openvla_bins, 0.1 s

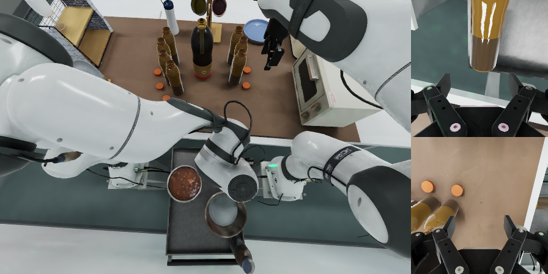R 228 -290 566, 3 33 94, 0 94 -33, 76. L 132 104 682, 13 -4 99, -98 11 14, 78. Camera 702, 0 -32 -95

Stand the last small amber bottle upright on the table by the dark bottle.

128 128 128 128 128 127 220 128 130 133 128 128 128 228
